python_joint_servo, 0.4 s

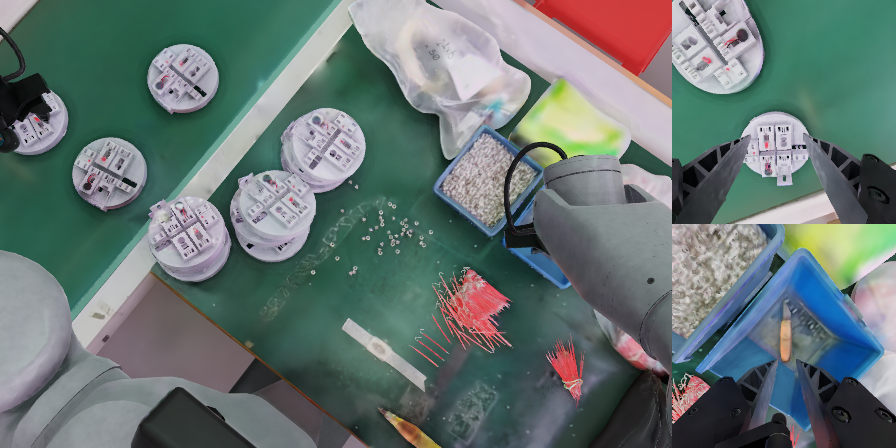R joints 11 -75 -57 -82 125 41 -15, 455 -149 36, 12 -15 -98, 66 -73 19, 21. L joints 26 21 19 -99 25 -27 -38, 132 547 41, 1 0 -100, -92 39 -1, 59. Camera 149 -3 965, 15 12 -98, 61 -79 0
right.servo_j([0.195, -1.306, -1.003, -1.423, 2.179, 0.711, -0.262])
right.gripper.move(0.021)
left.servo_j([0.460, 0.359, 0.328, -1.722, 0.430, -0.467, -0.670])
left.gripper.move(0.059)

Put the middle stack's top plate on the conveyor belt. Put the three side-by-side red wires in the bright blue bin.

right.servo_j([0.387, -1.253, -1.010, -1.612, 2.170, 0.754, -0.227])
left.servo_j([0.436, 0.462, 0.057, -1.957, 0.175, -0.391, -1.092])
left.gripper.move(0.060)
